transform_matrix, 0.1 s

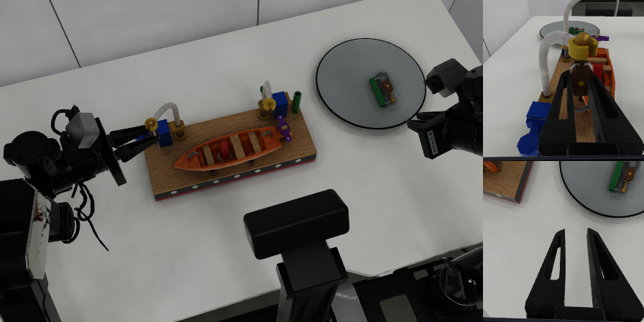R 231 -293 187, 68 19 -71, 26 -97 0, 20. L 349 126 150, 17 -99 0, -99 -17 -1, 17. Camera -105 101 902, 43 -13 -89, -28 -96 0
right matrix: 0.684 0.260 0.681 0.231 0.181 -0.966 0.187 -0.293 0.706 -0.004 -0.708 0.187; gripper: 0.020
left matrix: -0.006 -0.986 0.166 0.349 -0.002 -0.166 -0.986 0.126 1.000 -0.006 -0.001 0.150; gripper: 0.017

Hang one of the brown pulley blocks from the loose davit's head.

right matrix: 0.684 0.260 0.682 0.231 0.181 -0.966 0.186 -0.293 0.707 -0.004 -0.707 0.187; gripper: 0.021
left matrix: -0.003 -0.987 0.162 0.336 -0.002 -0.161 -0.987 0.107 1.000 -0.004 -0.002 0.151; gripper: 0.000
